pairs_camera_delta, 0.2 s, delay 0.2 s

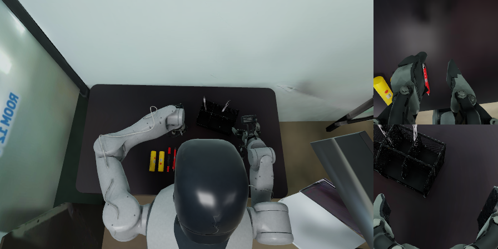R 302 11 1188, -10 -54 84, 99 -11 5, 121. L -37 35 1274, 10 29 95, 99 5 -12, 25. Camera 1310, -1 -36 -93

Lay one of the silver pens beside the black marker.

L: position x=+66 y=-93 z=-6 rotation rx=+22.2 ry=+7.5 rz=+0.3 grip=+1
